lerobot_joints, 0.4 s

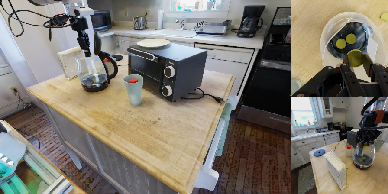R joints -67 -10 78 -133 10 130 52, 492 92 191, 1 -3 -100, 74 67 -1, 30. Camera 33 -565 399, 69 47 -55, 54 -84 -4
{"j1.pos": -67.2, "j2.pos": -10.2, "j3.pos": 77.5, "j4.pos": -132.7, "j5.pos": 9.9, "j6.pos": 129.8, "j7.pos": 52.2, "grip.pos": 34}

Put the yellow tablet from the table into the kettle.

{"j1.pos": -76.3, "j2.pos": -0.7, "j3.pos": 87.2, "j4.pos": -135.0, "j5.pos": -0.5, "j6.pos": 134.9, "j7.pos": 60.3, "grip.pos": 0}
